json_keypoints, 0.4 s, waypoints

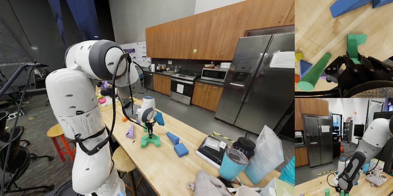R 395 -20 70, 0 1 -100, -85 -52 -1, 35. Camera -103 -315 688, 77 47 -44, 50 -86 -5
{"arm": {"points": [394.4, -20.8, 189.6, 418.2, -5.6, 69.7, 371.2, -34.5, 69.4]}}

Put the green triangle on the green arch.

{"arm": {"points": [394.5, -20.5, 189.6, 431.1, 2.3, 69.7, 358.4, -42.7, 69.4]}}
